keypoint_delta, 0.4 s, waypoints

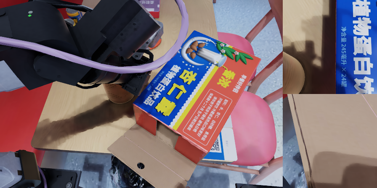R 56 548 22, -52 50 69, 80 0 61, 0. L -20 344 265, 33 78 53, 83 3 -56, 0. Camera 581, -4 86 51, 100 5 0

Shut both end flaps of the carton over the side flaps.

R504473506500501501500500501 L498474535510512473491508497
